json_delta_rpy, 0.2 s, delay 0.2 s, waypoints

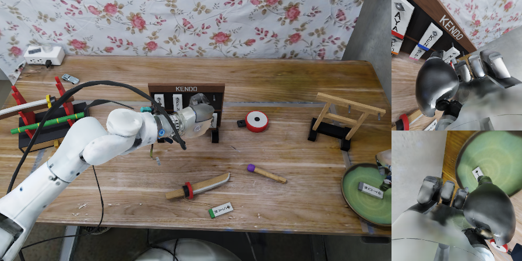R 403 -570 93, -3 -8 -100, -93 37 0, 38, tips 29 -135 247, 29 -183 246, 29 -143 144, 51 -138 138, 63 -148 117. L 582 -30 200, 93 0 -37, 0 -100 0, 23, tips -41 154 228, -42 188 229, -14 157 133, 6 160 130, 24 168 117. Camera 32 -28 877, 57 0 -82, -1 -100 0

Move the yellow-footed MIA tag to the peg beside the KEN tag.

{"right": {"position": {"x": 0.2, "y": 0.0, "z": 0.4}, "rotation": {"roll": -0.2, "pitch": -0.1, "yaw": 0.9}, "grip": 0.43, "thumb": {"thumb_x": 0.3, "thumb_y": -0.8, "thumb_z": -0.3}, "index": {"index_x": 0.2, "index_y": 0.9, "index_z": -0.2}}, "left": {"position": {"x": 2.0, "y": -1.7, "z": -0.6}, "rotation": {"roll": -0.2, "pitch": 0.1, "yaw": -0.3}, "grip": 0.07, "thumb": {"thumb_x": 0.0, "thumb_y": -0.1, "thumb_z": 0.0}}}
